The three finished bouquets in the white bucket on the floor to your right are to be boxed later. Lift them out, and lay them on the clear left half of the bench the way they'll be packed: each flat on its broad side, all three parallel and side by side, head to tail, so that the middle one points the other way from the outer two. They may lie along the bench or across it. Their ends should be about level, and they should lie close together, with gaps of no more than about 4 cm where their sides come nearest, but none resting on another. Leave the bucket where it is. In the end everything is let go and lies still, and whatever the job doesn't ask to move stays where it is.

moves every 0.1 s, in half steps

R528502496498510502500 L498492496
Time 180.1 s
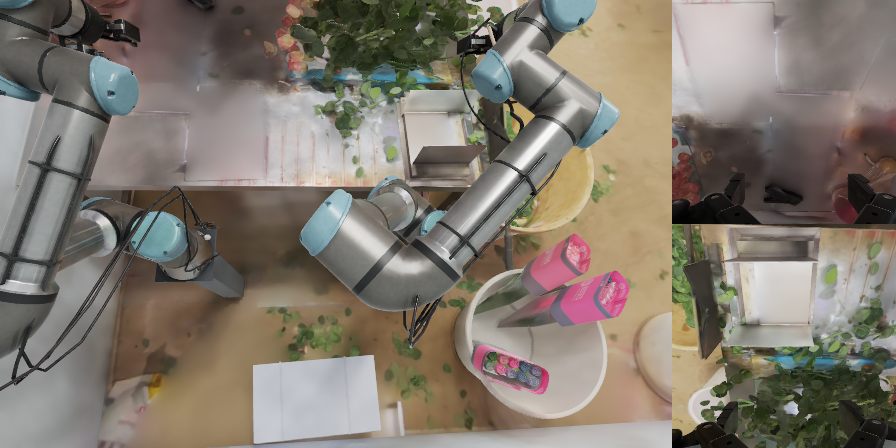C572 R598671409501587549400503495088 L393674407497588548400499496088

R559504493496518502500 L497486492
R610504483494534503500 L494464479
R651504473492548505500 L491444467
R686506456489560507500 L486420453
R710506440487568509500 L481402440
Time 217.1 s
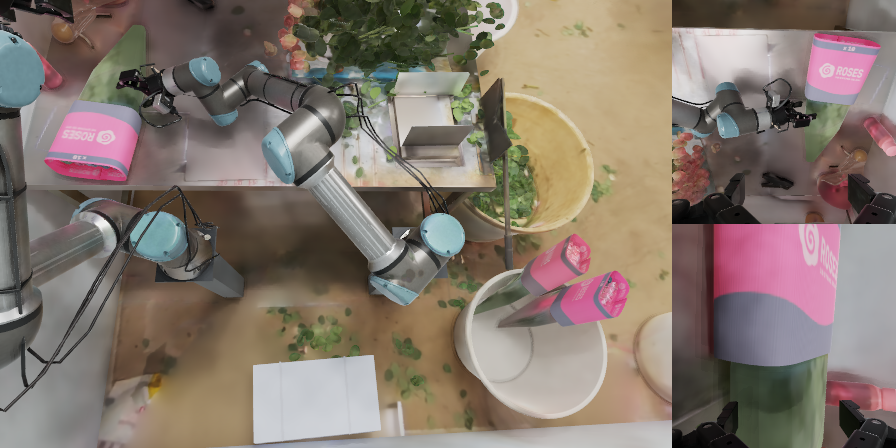C572 R361752429413549508452413507088 L386636384497588548400499496088

R599392464513566441500
R639412468516572433500
R675422475516574429500
R705430500508564434500
R721432521499552442500
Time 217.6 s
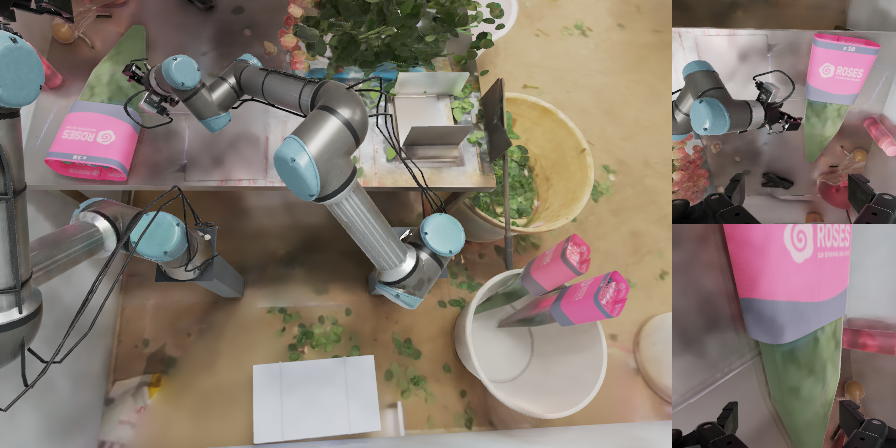C572 R382740427442573537430432523088 L386636384497588548400499496088

R725436548482538454500
R723440567467526467500
R720438581453518484500
R715434587442512495500
R714424583439510507500
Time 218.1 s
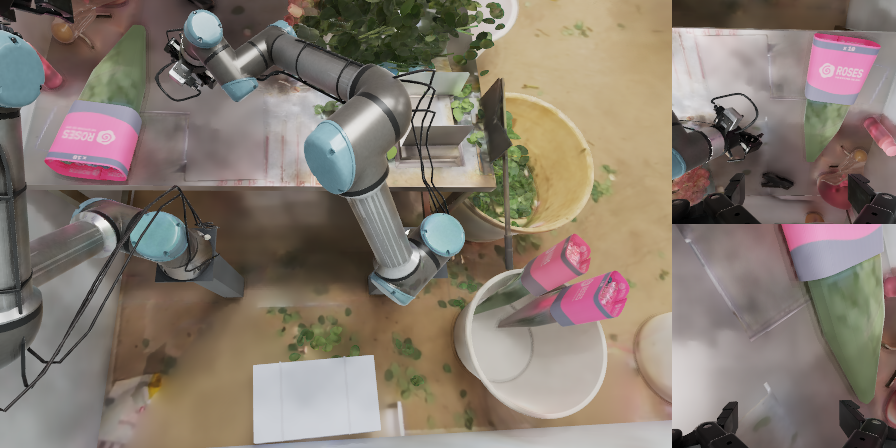C572 R415732437460587530425451544088 L386636384497588548400499496088

R712416577437510515500
R715412563442512515500
R716408551447514513500
R722416531455516506500
R727422516460518499500
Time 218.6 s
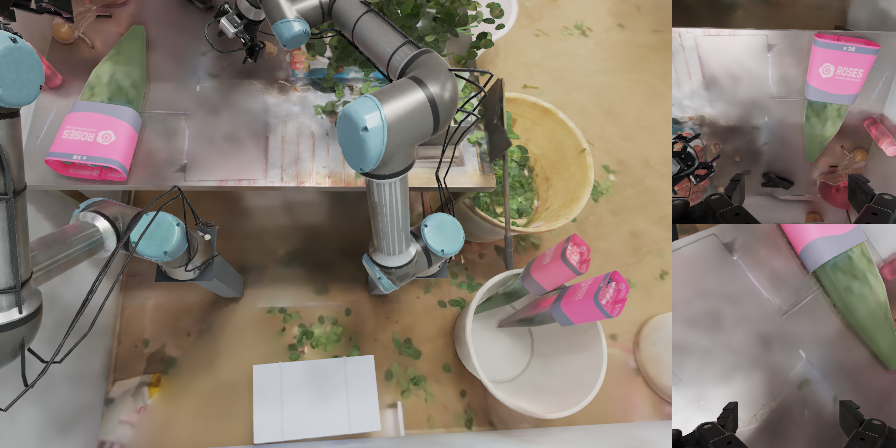C572 R448720447457590506430463561088 L386636384497588548400499496088

R731434498469518489500
R734444482473520484500
R736452468478522480500
R737460456482524478500
R678470461487518483500
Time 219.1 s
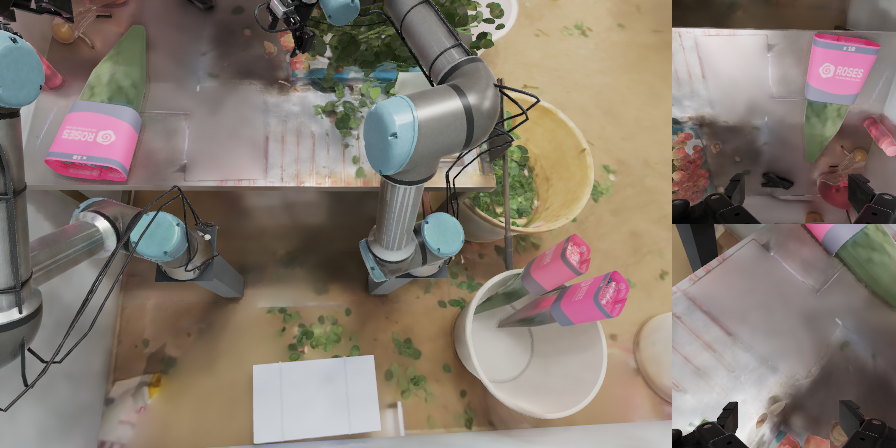C572 R483712445464593497435478573088 L386636384497588548400499496088

R621480470493512489500
R568488482497506494500
R533492489
R517494493
R508496497
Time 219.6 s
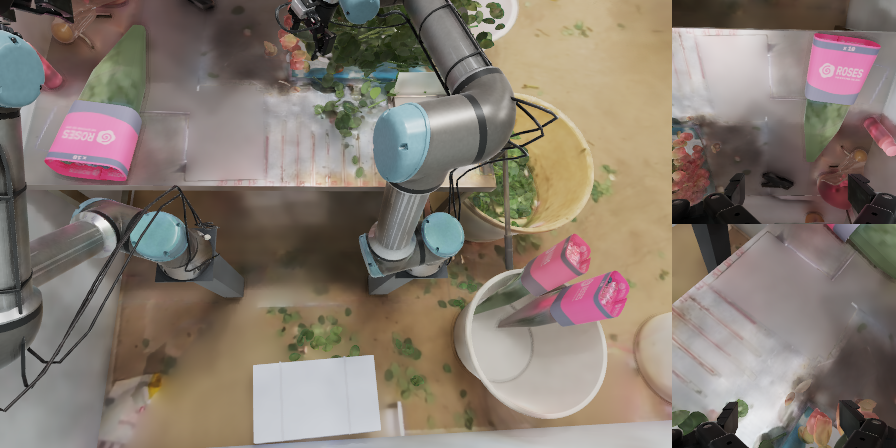C572 R494710442468595496437482576088 L386636384497588548400499496088

R504496498
hold
hold
hold
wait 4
R552498484496510496460
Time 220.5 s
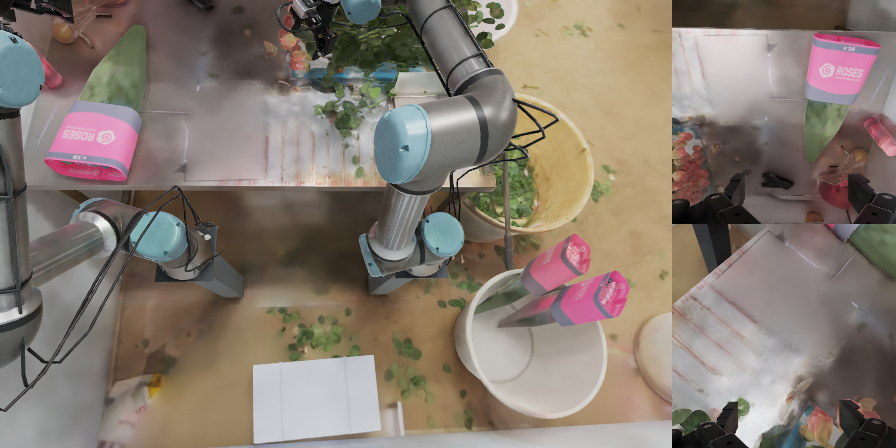C572 R495710442468595496437482576088 L386636384497588548400499496088

R607494469493518491460
R661492452491526487460
R698492439491532483490
R715496428491534483472
R724498421493536483487
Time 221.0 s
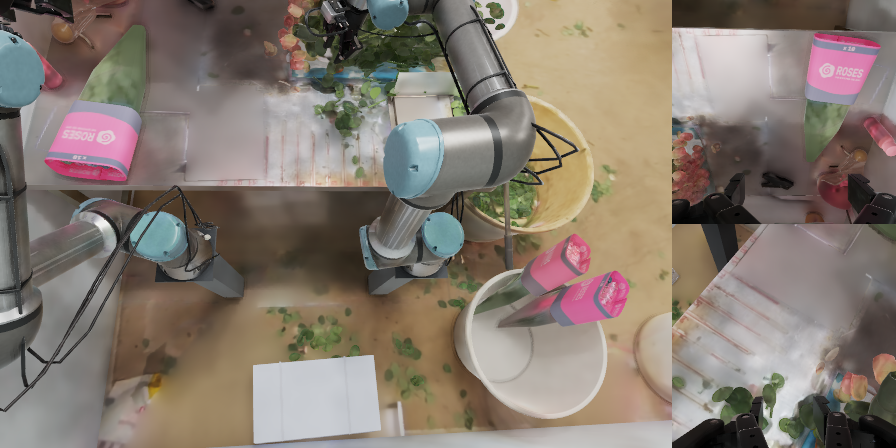C572 R518709435474596496447489584048 L386636384497588548400499496088

R726502415493536483500
R727504411493536483500
R728504411495538484500
R728502413495538484500
R728496415496538482500
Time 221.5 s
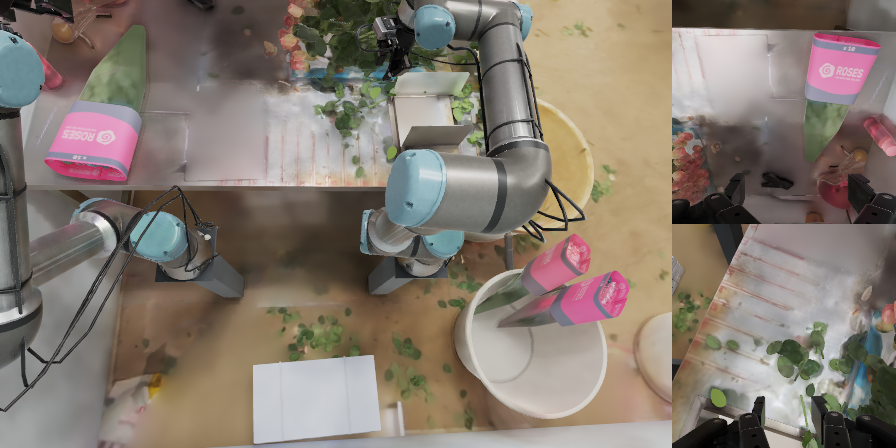C572 R552709423482598498463495593044 L386636384497588548400499496088

R728490417498538482500
R728482421498538482500
R728476421498538480500
R728484421498540480500
R726496419498540480500
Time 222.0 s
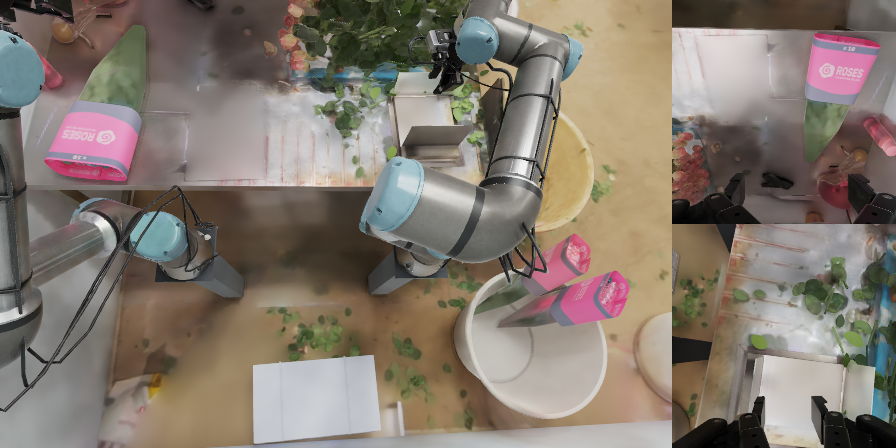C572 R587706412491600500483498598044 L386636384497588548400499496088

R697542425498536482500
R666584432497530484500
R615606448499522488500
R572618460499514492500
R538590475500508496500
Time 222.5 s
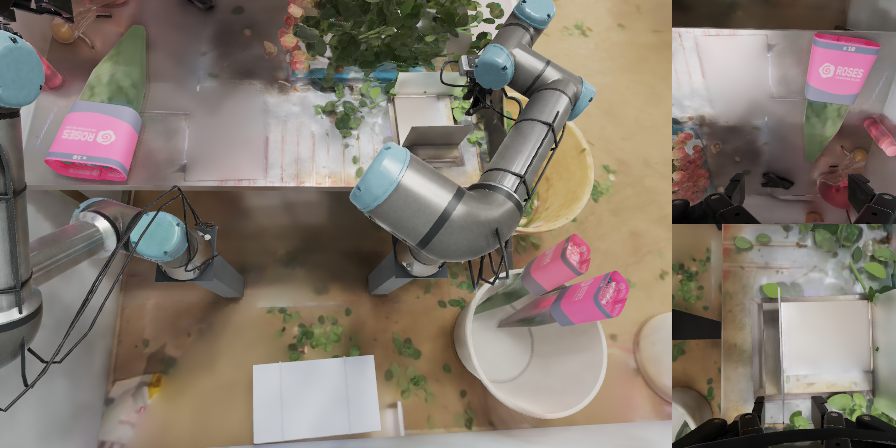C572 R610717404499600500497500600044 L386636384497588548400499496088

R519562484
R509536491
R505518494
R502508496
R502504498
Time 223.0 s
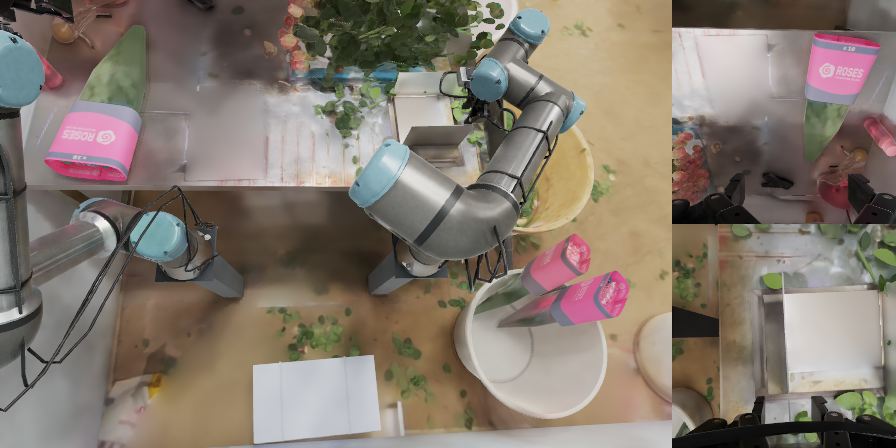C572 R611723402500600501498499600044 L386636384497588548400499496088

hold
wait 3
R500514502498498500500
R500528504498494500500
R499556506498492500500
R499578506498490500500
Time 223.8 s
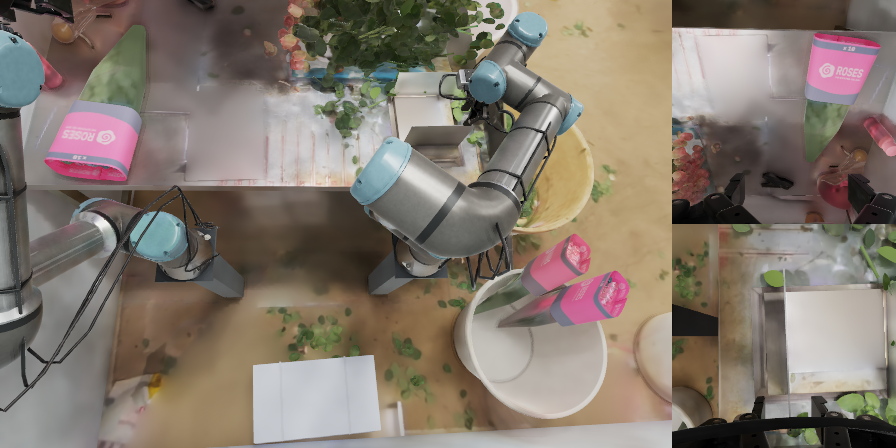C572 R612726402500600500497500600044 L386636384497588548400499496088

R499596506498492498489
R500608504500494498489
R500602502500496500483
R500594500500498500483
R498574500500498500493
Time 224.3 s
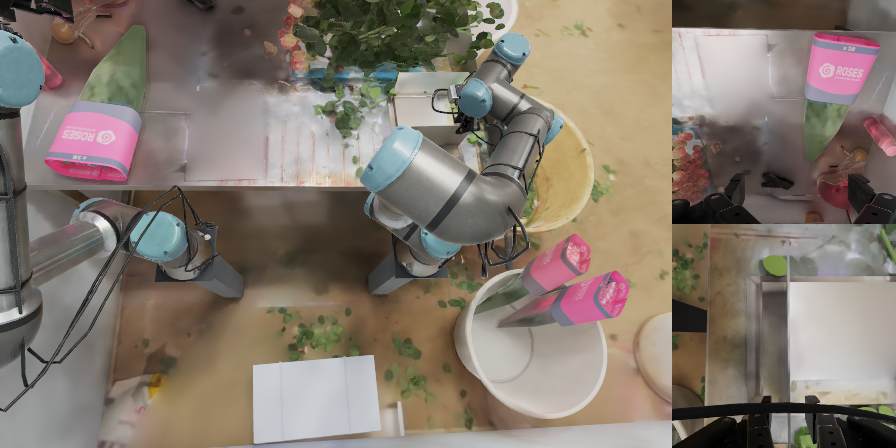C572 R612741403500600500494500600030 L386636384497588548400499496088

R498556500500500500494
R498536500500500500473
R498522500500500500474
R500512500500500500474
R500506500
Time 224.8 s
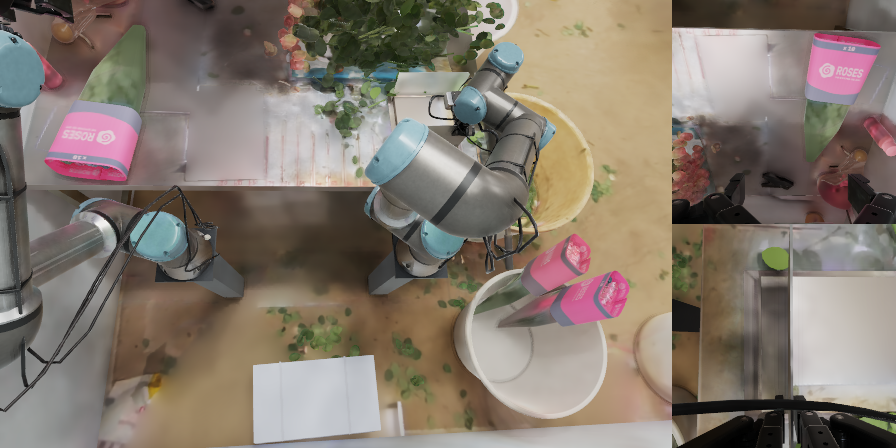C572 R612746403500600500493500600008 L386636384497588548400499496088

R500504500500500500489
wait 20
R501504494
R503504490
R508504481
R511504471
R500500500
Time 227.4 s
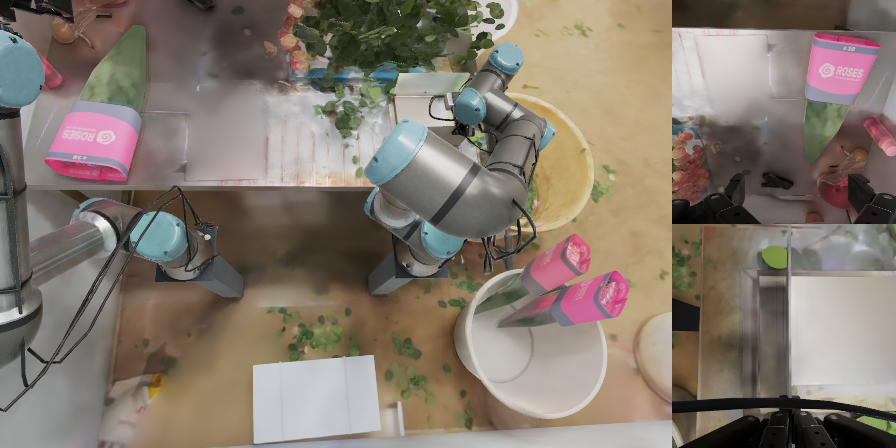C572 R612746402500600501493499600004 L386636384497588548400499496088

hold
R497500506
R493500515
R493500513
R493500511
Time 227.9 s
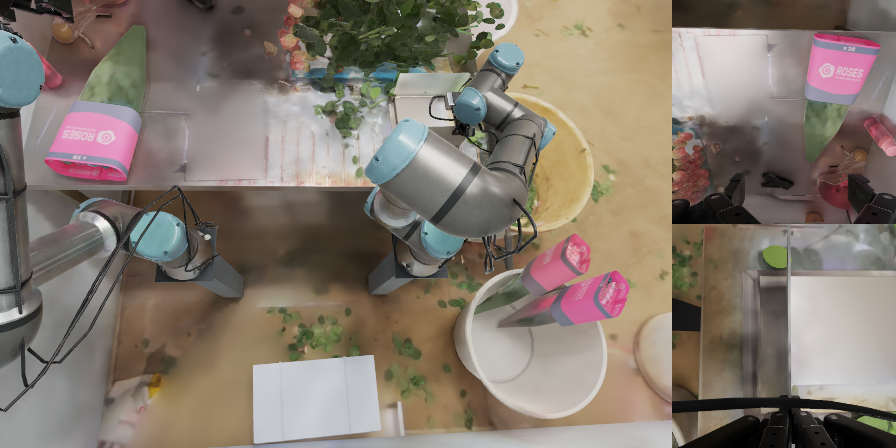C572 R612746402500600500494500600004 L386636384497588548400499496088

R495500510
R495500510
R495500510
R497500508
R497500506
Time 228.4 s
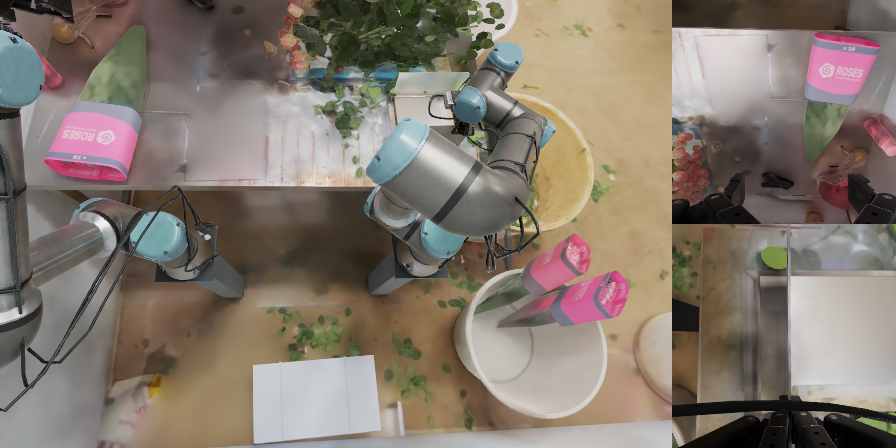C572 R612746403500600500494500600004 L386636384497588548400499496088

R498500504
R498500504
R498500504
R497496508
R495492510
R495488510498500500497
R497484510496500500497
R502484504
R504488498
R509490487
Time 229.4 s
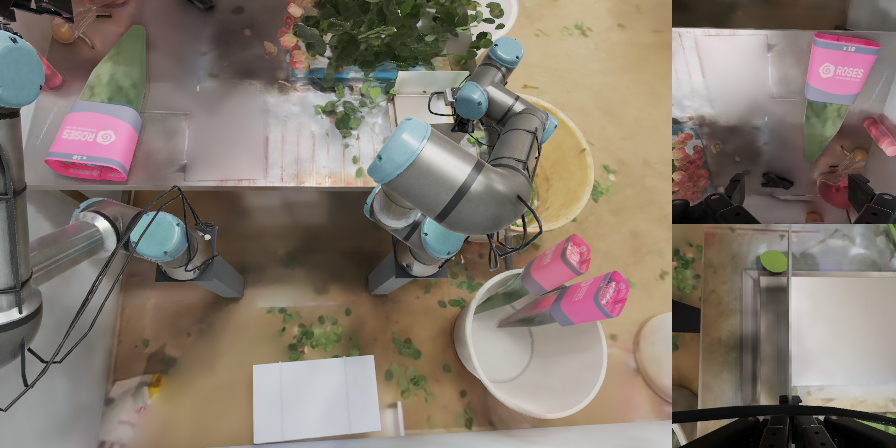C572 R611745404500600498494502600004 L386636384497588548400499496088

R514494477
R519494470
R519496464
R515498467
R515498469
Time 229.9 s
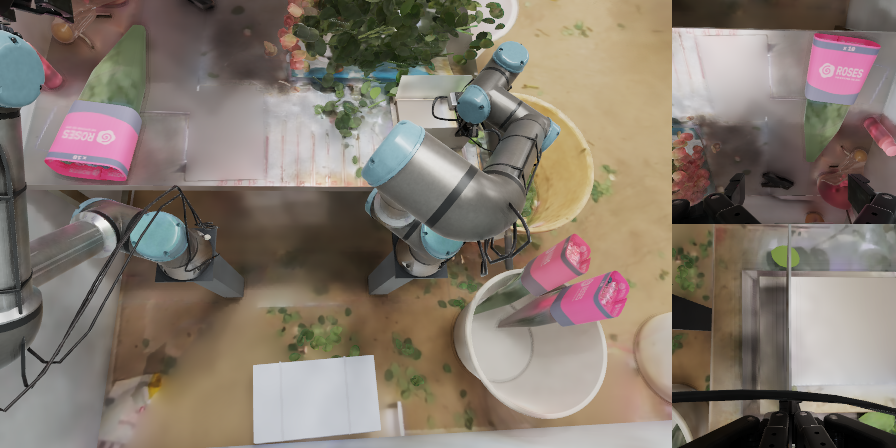C572 R614744400500600498494502600004 L386636384497588548400499496088

R515498469
R515498471
R512498477
R510498479
R510498479
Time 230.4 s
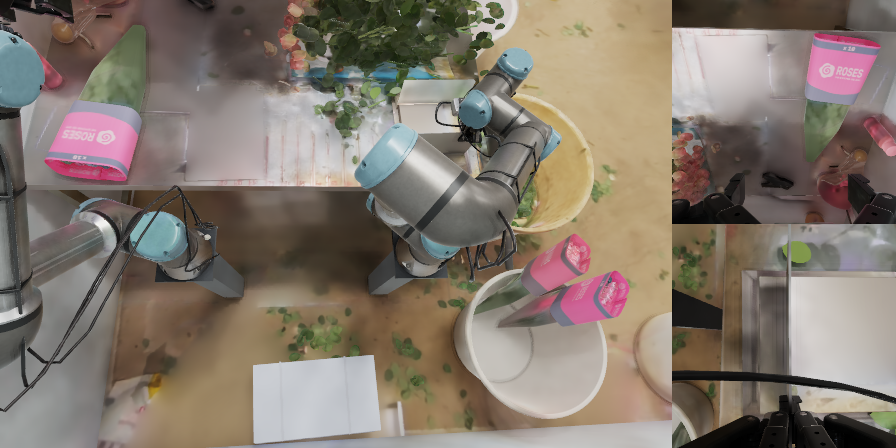C572 R615744396500600498494502600004 L386636384497588548400499496088

R510498479
R510498481
R507498485
R507498487
R507500487
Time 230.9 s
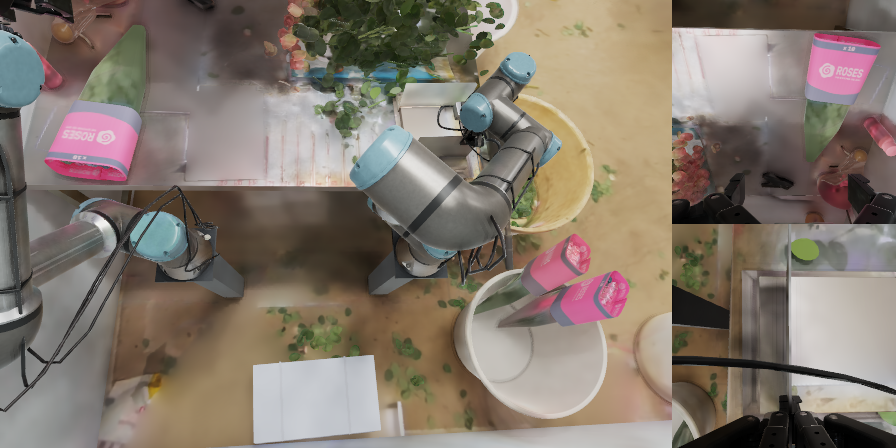C572 R617744393500600498494502600004 L386636384497588548400499496088

R507500487
R507500487
R507500487
R505500490
R505500490
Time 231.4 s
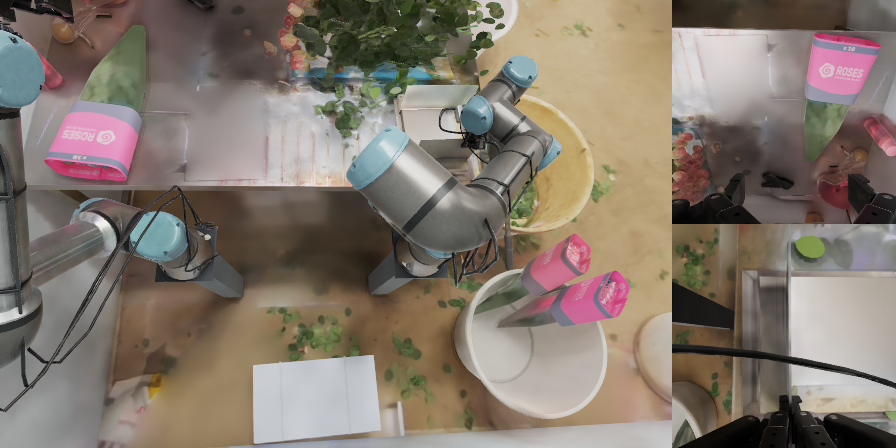C572 R618745391500600498494502600004 L386636384497588548400499496088

R505500492
R505502492
R505502492
R505502494502500500497
R505502494
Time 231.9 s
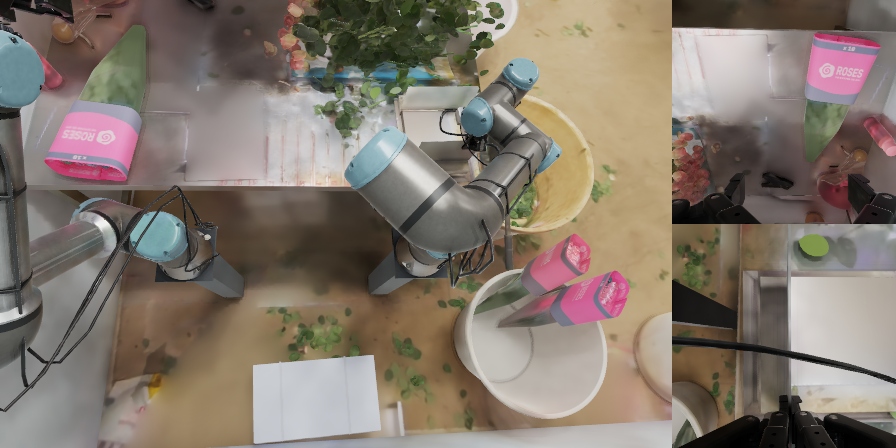C572 R618745389500600498494502600004 L386636384497588548400499496088

R503502494
R502502496
R502504498504500498497
R502504498
R502504498
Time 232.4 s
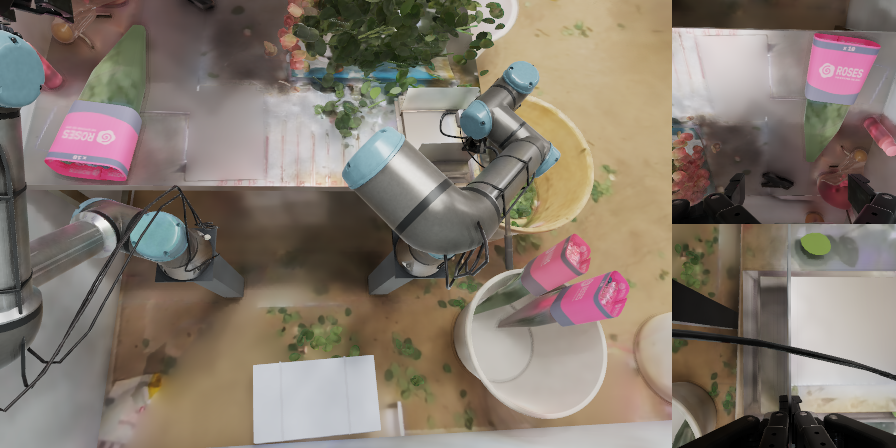C572 R618746389500600499494501600004 L386636384497588548400499496088

R502504500
R502504500504500500497
hold
hold
hold
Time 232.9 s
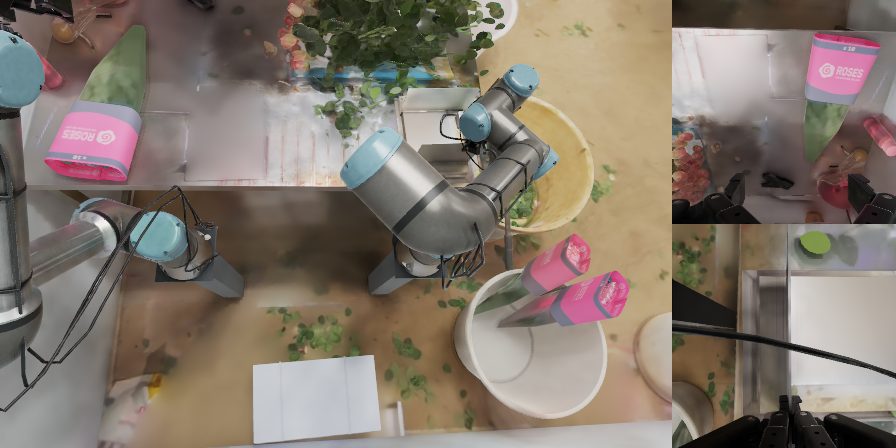C572 R618746389500600501494499600004 L386636384497588548400499496088

hold
hold
hold
hold
R495500506500500500523
R495500512500500500523
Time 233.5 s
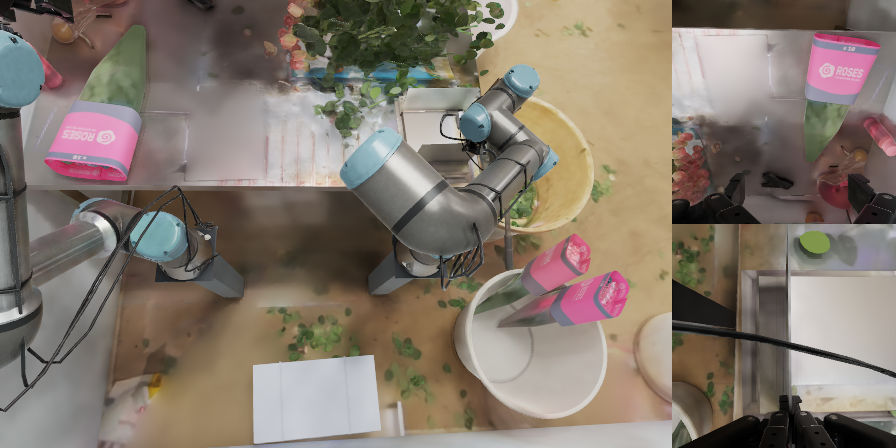C572 R619746389500600501494499600004 L386636384497588548400499496088

R493500511500500500532
R493500513500500500532
R499466512500500500527
R503434512500500500518
R505384508500500500518
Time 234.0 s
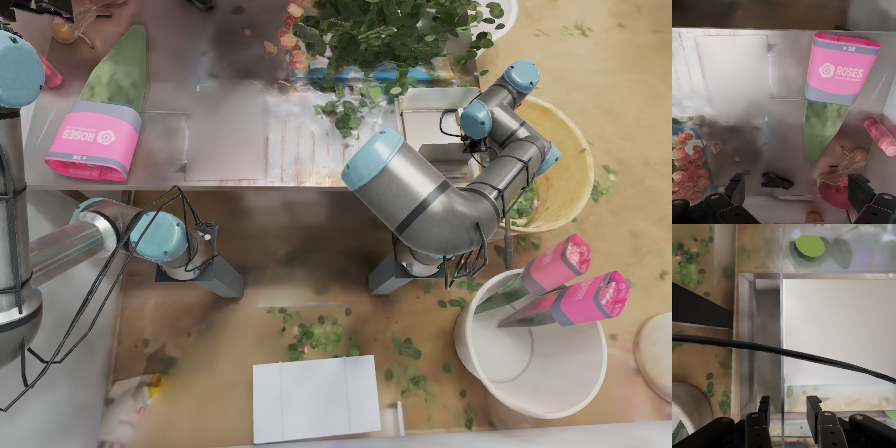C572 R618743390500600501494499600040 L386636384497588548400499496088

R506342505500500500517
R527332494512510505527
R546332482523520510526
R585398469543534514536
R618464460557544515535
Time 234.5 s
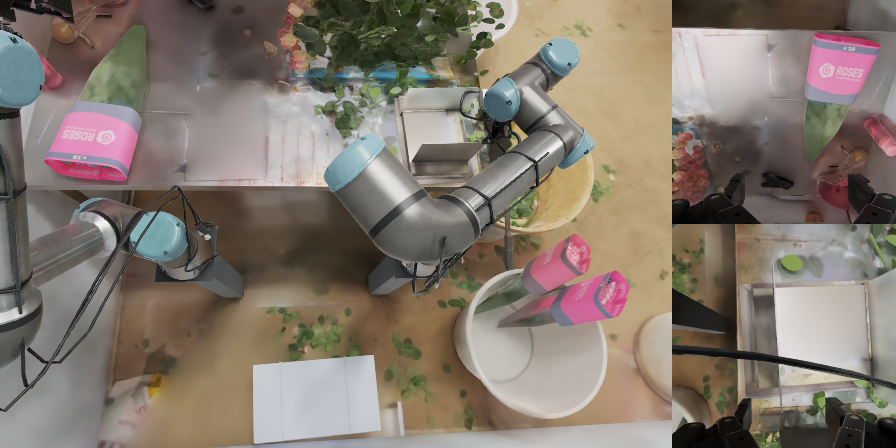C572 R624722389497599510501490600069 L386636384497588548400499496088

R647518450571554514521
R665554444579558515517
R680562437585564513500
R689562432591566516500
R689556422595568514500
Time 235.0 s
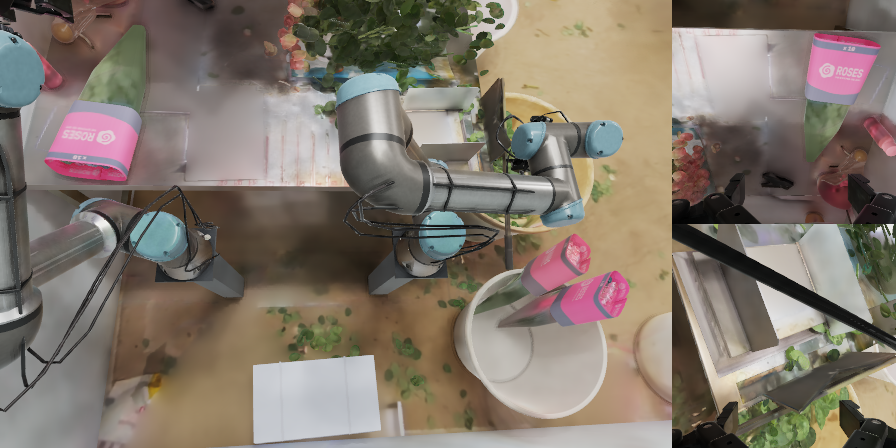C572 R648729381497587550532454583088 L386636384497588548400499496088

R690550414597570514500
R685544404599570515500
R680538393599570513500
R677536381599572515500
R674536369597572514500
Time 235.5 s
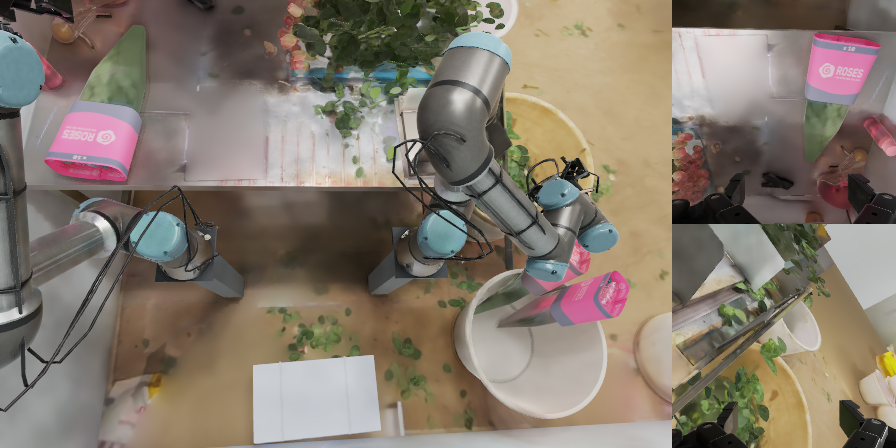C572 R676735367515552584559427534088 L386636384497588548400499496088

R669542352595574518500
R666550340593574520500
R662558327586574522500
R656568321582572525500
R650582316574570528500
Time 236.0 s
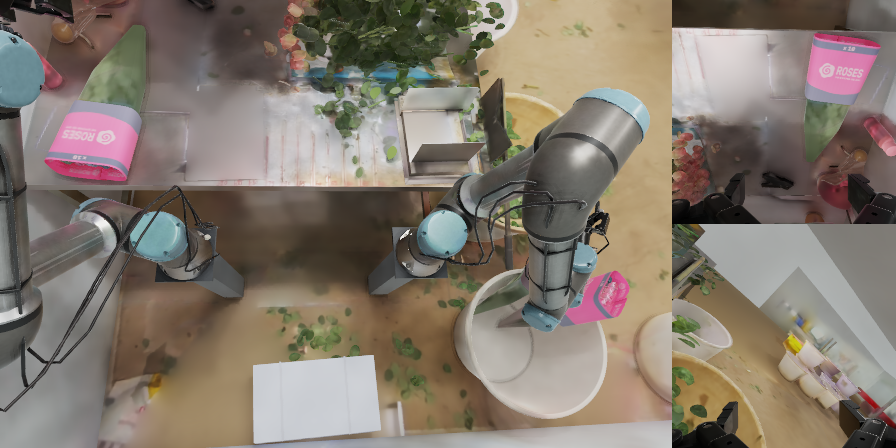C572 R700742344545512588568432474088 L386636384497588548400499496088

R644592316567568532500
R636606315559566537500
R630614315551562541500
R620626318542558546500
R610636319536552549500
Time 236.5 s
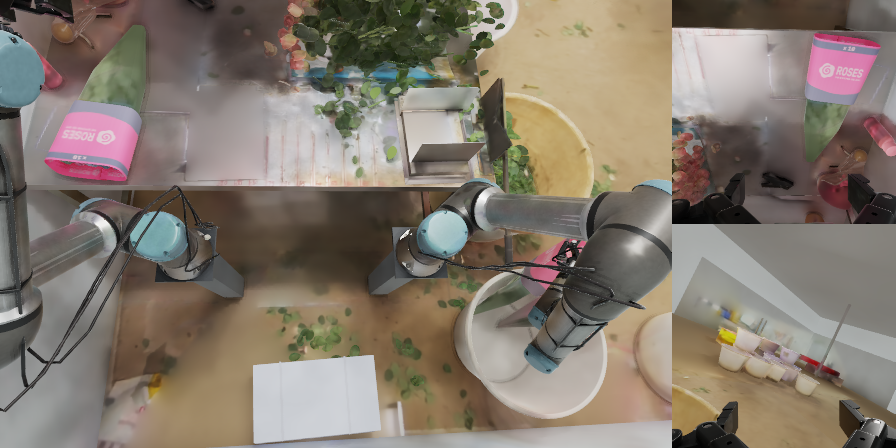C572 R721757317572499570563459434088 L386636384497588548400499496088

R595640332530546549500
R570616368520532542500
R563624371516528544500
R560634369514524547500
R561648355511524553500
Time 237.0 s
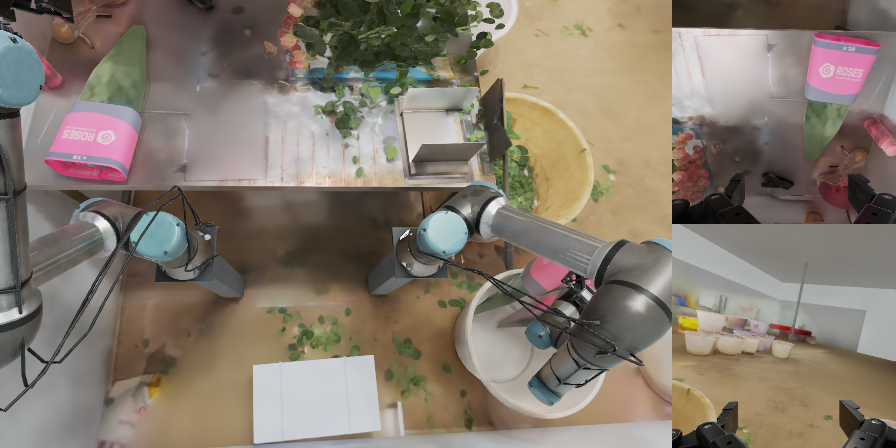C572 R733776294583510555556481419088 L386636384497588548400499496088

R557664350509522557500
R551676350507520559500
R537686377506514549500
R524694406503510538500
R513678441502506526500
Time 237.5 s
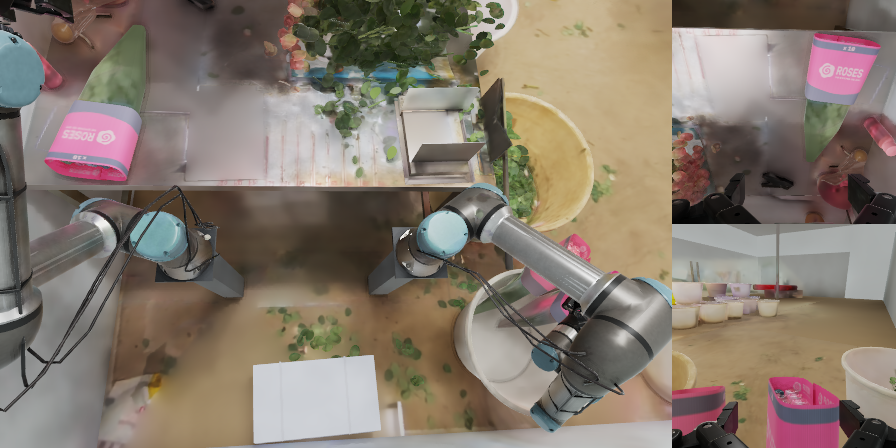C572 R740803274583530547550498413088 L386636384497588548400499496088

R505662466501504516500
R501616484501502510500
R501574494
R500542498
R500522498
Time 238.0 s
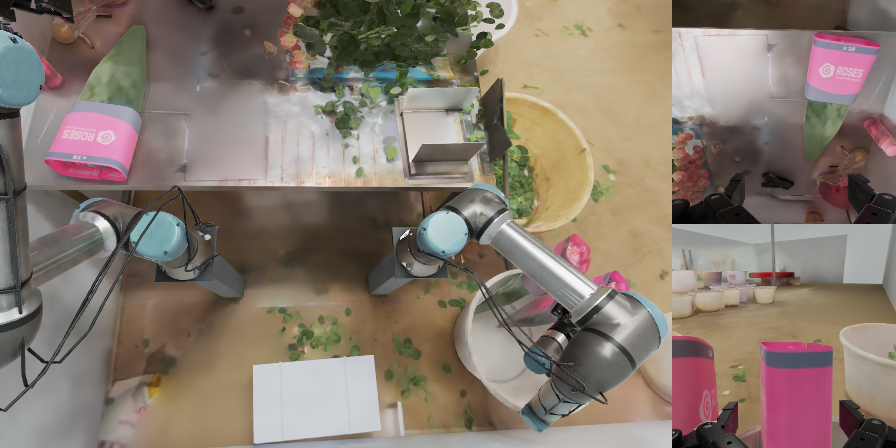C572 R741819271582535546549501413088 L386636384497588548400499496088

R500512500
R500506500
hold
hold
hold
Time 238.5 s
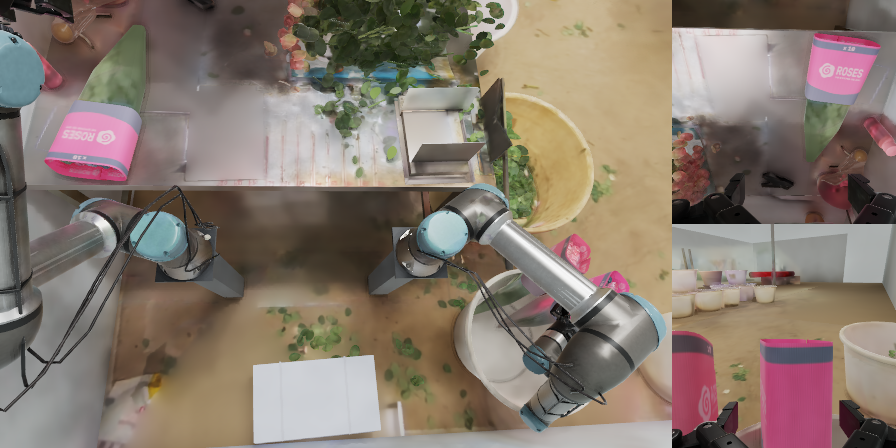C572 R741820271581535546549502413088 L386636384497588548400499496088

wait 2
R500522496
R499546494
R497590486
R496624482
R494660475
R492686471
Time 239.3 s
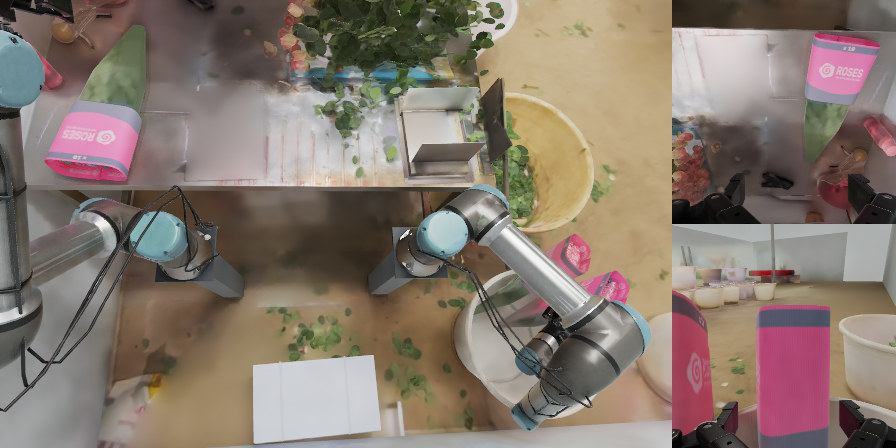C572 R740834268581535546549502413088 L386636384497588548400499496088

R490702479500500498500
R487712489
R494704501
R499692510
R505662514
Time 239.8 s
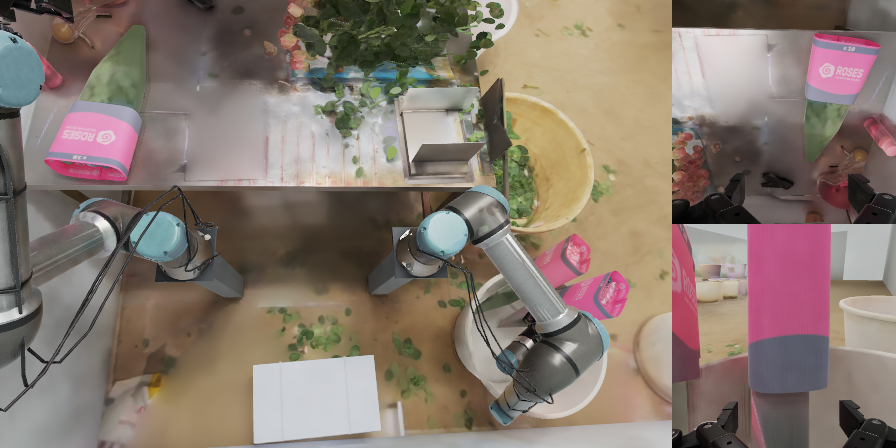C572 R739865267582535546549501413088 L386636384497588548400499496088

R507634515
R507592515
R505558510
R503532506
R502516504
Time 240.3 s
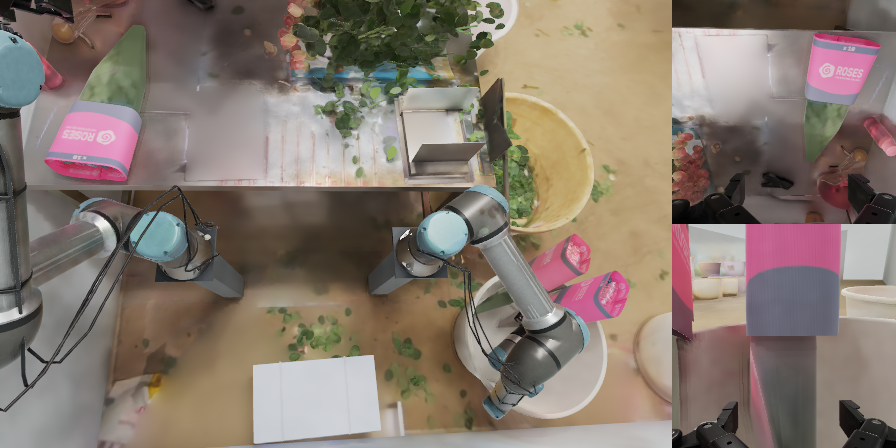C572 R740878268582534546549501413088 L386636384497588548400499496088

R502508502
hold
hold
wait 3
R507502507
R517506514
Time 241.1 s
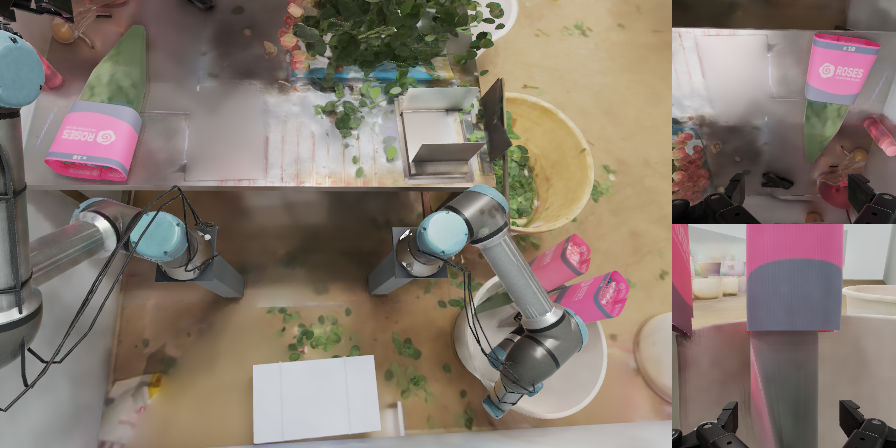C572 R740879269582534547549501413088 L386636384497588548400499496088

R532512525
R547518532
R557522537
R563524538
R563524534
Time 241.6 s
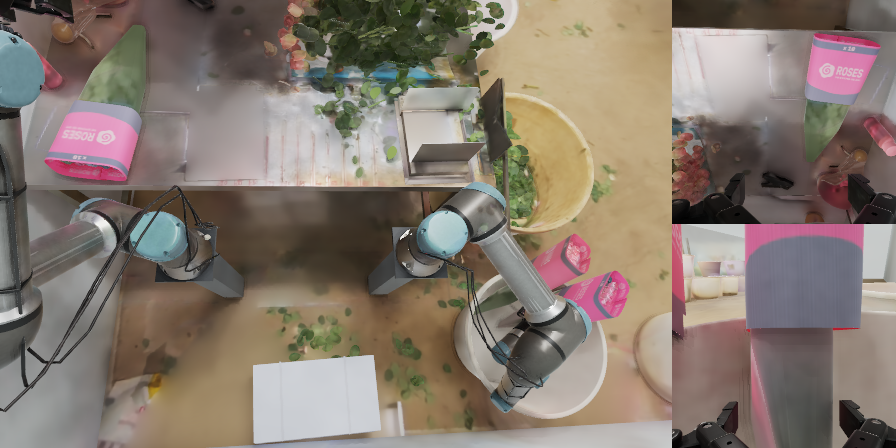C572 R747882274582534547549502413088 L386636384497588548400499496088

R560522531
R548520526
R536518523
R525512514502500498460
R515508509502500498460
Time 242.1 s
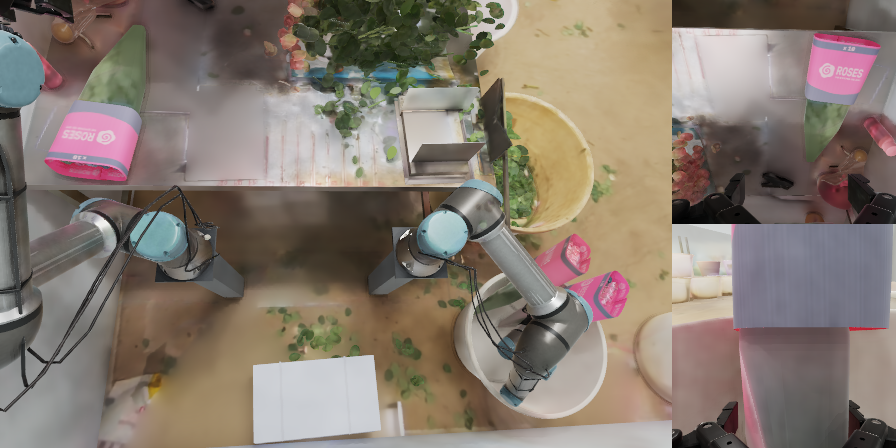C572 R754885277582534547549501413088 L386636384497588548400499496088

R508504505502500498460
R504502502
R502500502500500500460
R500502502500498500460
R500502502500498500460
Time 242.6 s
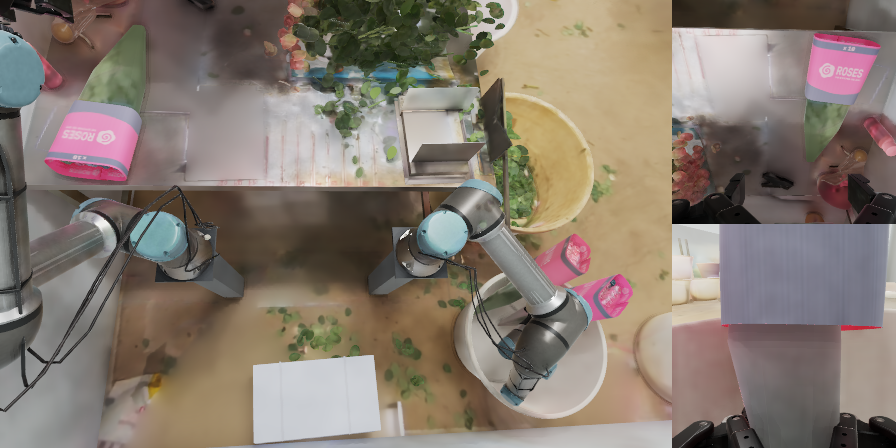C572 R755885278582534547549502413058 L386636384497588548400499496088

R500502502500498500460
R500502502500500500460
R500502502500500500460
hold
hold
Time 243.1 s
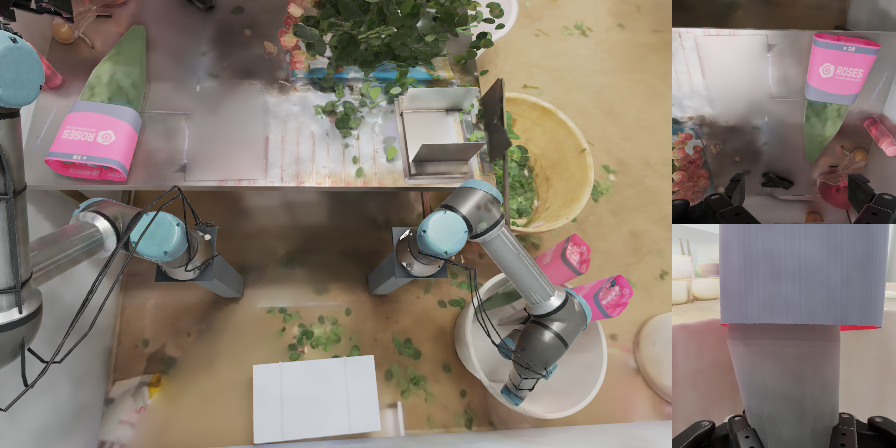C572 R755885278582533547549502413057 L386636384497588548400499496088

hold
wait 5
R500468496
R503438490498500498490
R508384479493500491490
R515340469489498483490
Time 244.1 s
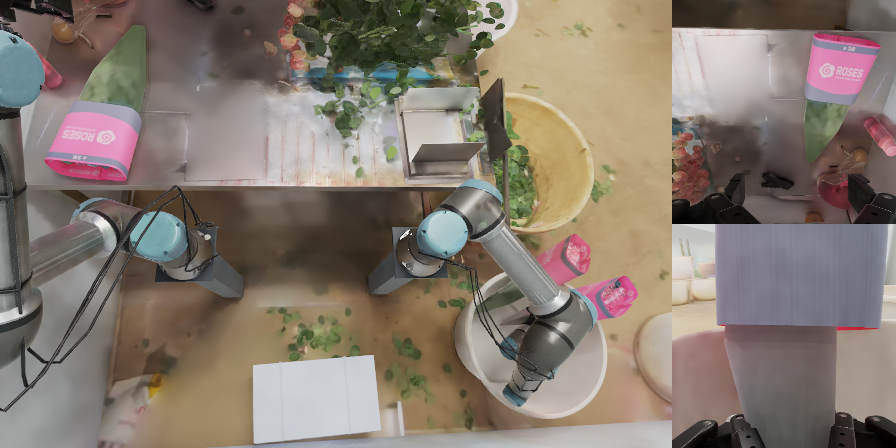C572 R755880277582533547549501413054 L386636384497588548400499496088

R519304464482496474460
R523280462479496468460
R523264470471494461460
R520256476468492457490
R515252491462490453490
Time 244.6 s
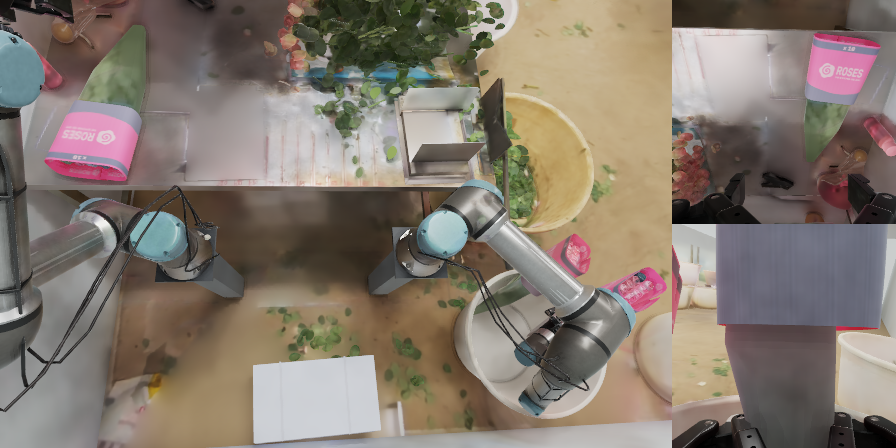C572 R758847272586525545550482415053 L386636384497588548400499496088

R510250505458486448490
R500252524454484448490
R492254541453482446490
R485260563449480445490
R477266582447478445490
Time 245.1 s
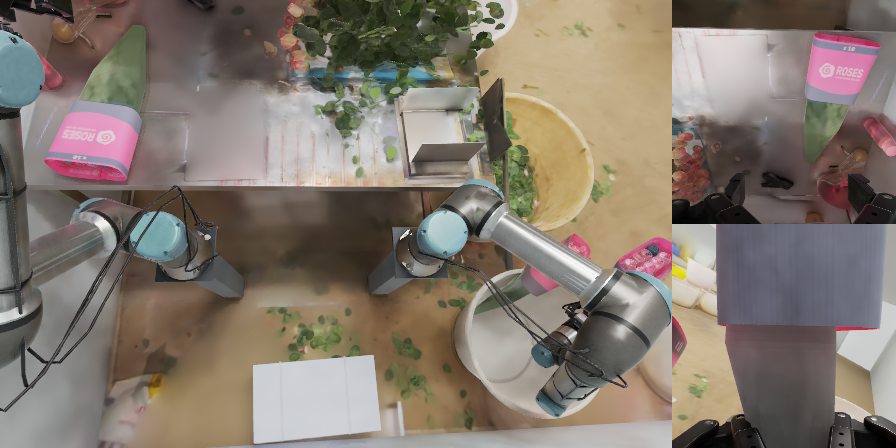C572 R759811276587512548547450427053 L386636384497588548400499496088

R480324569457482458490
R484380551470488471490
R489432529483492484490
R495466516493496491490
R497482506496498496490
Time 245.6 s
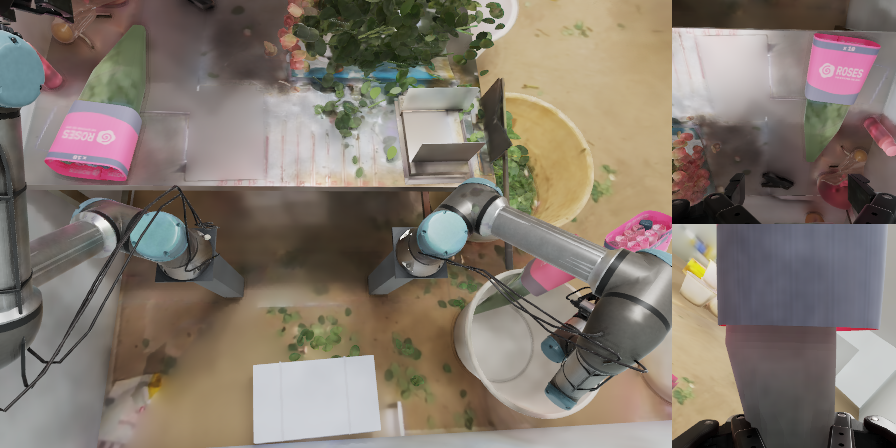C572 R756793283585507552543433439053 L386636384497588548400499496088

R498490504
R500494500
hold
hold
hold
